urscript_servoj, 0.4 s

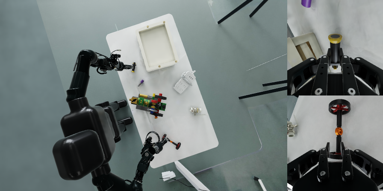R joints 29 -37 25 93 131 26 37, 409 -265 63, 64 0 -77, -63 -57 -53, 30. L joints -36 47 23 -71 3 8 -35, 341 388 23, 71 -18 -68, -59 36 -72, 20. Camera 334 84 1414, 1 4 -100, 95 -32 0
servoj([0.5092, -0.6380, 0.4414, 1.6193, 2.2788, 0.4542, 0.6399]) # right
rq_move(167) # right
servoj([-0.6235, 0.8166, 0.4047, -1.2307, 0.0504, 0.1402, -0.6115]) # left
rq_move(196) # left

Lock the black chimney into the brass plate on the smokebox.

servoj([-0.6138, 0.8134, 0.3952, -1.2166, 0.0529, 0.1344, -0.6074]) # left
rq_move(255) # left
